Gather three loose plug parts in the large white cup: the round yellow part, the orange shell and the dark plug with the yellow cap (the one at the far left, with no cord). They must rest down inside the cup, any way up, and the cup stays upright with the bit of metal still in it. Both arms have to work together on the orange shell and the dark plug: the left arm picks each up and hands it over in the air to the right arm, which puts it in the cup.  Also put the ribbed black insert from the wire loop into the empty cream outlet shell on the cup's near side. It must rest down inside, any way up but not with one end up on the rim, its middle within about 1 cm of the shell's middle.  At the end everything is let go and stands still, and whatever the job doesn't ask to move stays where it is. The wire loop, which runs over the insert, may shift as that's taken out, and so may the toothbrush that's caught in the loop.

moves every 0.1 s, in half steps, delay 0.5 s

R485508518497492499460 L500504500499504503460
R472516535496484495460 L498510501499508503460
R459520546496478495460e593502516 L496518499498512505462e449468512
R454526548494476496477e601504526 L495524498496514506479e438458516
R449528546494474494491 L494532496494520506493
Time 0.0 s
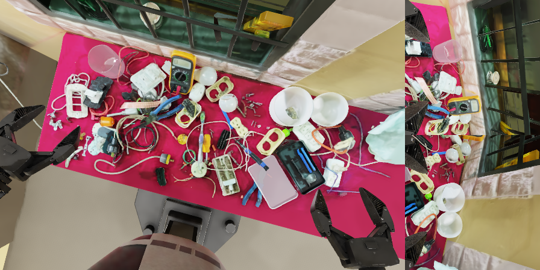C591 R575631220495558582600503504093e541591095 L415633261540558571587501450092e390592133

R447524547494476494500 L493532498494522508500
R443524542494476496500 L493534498494520508500
R443522542496474495500 L496532499494522508500
R443528535494474494500e577506562 L495532498494522508500e452478538
R440526534494474494500e576504569 L496532499494522508500e455478540
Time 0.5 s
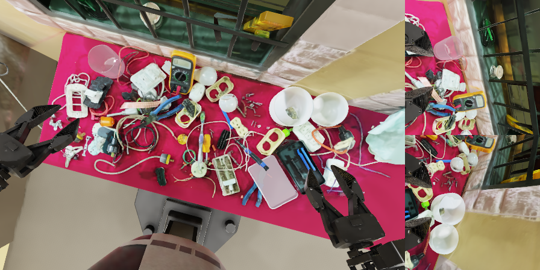C591 R564638232482563575597499524047e560593102 L415637261547562563579503438049e380587137

R435526527494474494500 L494534496493522509500
R435524525494474494500 L493532498494522508500
R433524522494474494500 L494532500494522508500
R435524519495474493500 L493534498494520508500
R433524514495474493500 L496532499494522508500
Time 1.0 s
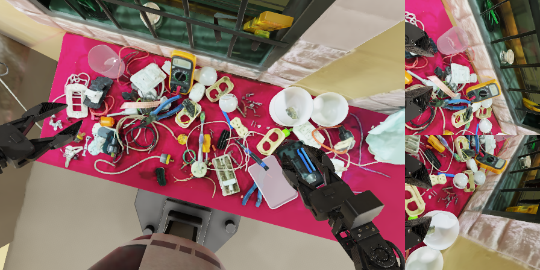C591 R549645241470569566589496545047e578597117 L414644261553568550565506424049e369583146

R434524511494476494500 L496532499494522508500
R431522510494476496500 L494530502494522508500
R431520508496476495500 L494530500494522508500
R430522502495476493500 L494530500496522508500
R429522502494476496500 L496530499494522508500
